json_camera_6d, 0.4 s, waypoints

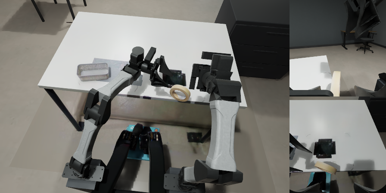R 243 -48 730, 8 -29 95, 99 11 -5, 74. L 122 -83 872, 93 33 -18, -37 77 -52, 74. Camera 820, 3 -54 -84
{"right": {"position": [0.243, -0.048, 0.730], "rotation": [0.089, -0.951, -0.297, 0.993, 0.109, -0.052], "gripper": 0.074}, "left": {"position": [0.122, -0.083, 0.872], "rotation": [0.033, -0.554, -0.832, -0.372, 0.766, -0.525], "gripper": 0.074}}

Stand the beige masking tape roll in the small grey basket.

{"right": {"position": [0.243, -0.048, 0.730], "rotation": [0.089, -0.951, -0.296, 0.993, 0.109, -0.052], "gripper": 0.074}, "left": {"position": [0.163, -0.042, 0.908], "rotation": [0.036, -0.555, -0.831, -0.366, 0.766, -0.528], "gripper": 0.074}}
